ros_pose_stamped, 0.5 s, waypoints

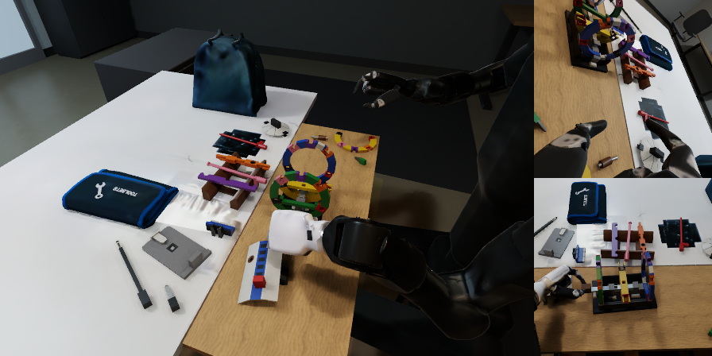R 361 -260 180, 58 67 -45, 71 -16 68, 40, tips 9 87 177, 9 147 190, -6 89 119, -24 94 123, -44 99 121. L 430 141 57, 8 -70 -71, 99 11 0, 17, tips -13 104 175, -12 146 178, 3 103 116, 23 104 115, 41 111 118. Camera 312 608 570, 28 -72 -63, -93 -36 0
right_pose: {position: {x: 0.3613, y: -0.2601, z: 0.1801}, orientation: {x: 0.554, y: 0.648, z: 0.523, w: 0.003}}
right_gripper: {position: 0.0398}
right_thumb: {thumb_x: 0.0088, thumb_y: 0.0873, thumb_z: 0.1771}
right_index: {index_x: 0.0089, index_y: 0.1468, index_z: 0.1901}
right_middle: {middle_x: -0.0058, middle_y: 0.0892, middle_z: 0.1187}
right_ring: {ring_x: -0.0241, ring_y: 0.0941, ring_z: 0.1234}
right_little: {little_x: -0.0438, little_y: 0.0986, little_z: 0.1214}
left_pose: {position: {x: 0.4296, y: 0.1412, z: 0.0571}, orientation: {x: 0.615, y: 0.690, z: -0.255, w: 0.284}}
left_gripper: {position: 0.0170}
left_thumb: {thumb_x: -0.0133, thumb_y: 0.1039, thumb_z: 0.1751}
left_index: {index_x: -0.0122, index_y: 0.1460, index_z: 0.1779}
left_middle: {middle_x: 0.0034, middle_y: 0.1034, middle_z: 0.1162}
left_ring: {ring_x: 0.0226, ring_y: 0.1038, ring_z: 0.1153}
left_little: {little_x: 0.0406, little_y: 0.1115, little_z: 0.1178}

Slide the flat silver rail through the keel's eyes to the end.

right_pose: {position: {x: 0.3613, y: -0.2601, z: 0.1799}, orientation: {x: 0.553, y: 0.648, z: 0.523, w: 0.002}}
right_gripper: {position: 0.0443}
right_thumb: {thumb_x: 0.0088, thumb_y: 0.0874, thumb_z: 0.1771}
right_index: {index_x: 0.0089, index_y: 0.1461, index_z: 0.1901}
right_ring: {ring_x: -0.0241, ring_y: 0.0941, ring_z: 0.1233}
left_pose: {position: {x: 0.4310, y: 0.1214, z: 0.0570}, orientation: {x: 0.617, y: 0.687, z: -0.257, w: 0.285}}
left_gripper: {position: 0.0000}
left_thumb: {thumb_x: -0.0133, thumb_y: 0.1037, thumb_z: 0.1751}
left_index: {index_x: -0.0122, index_y: 0.1458, index_z: 0.1778}
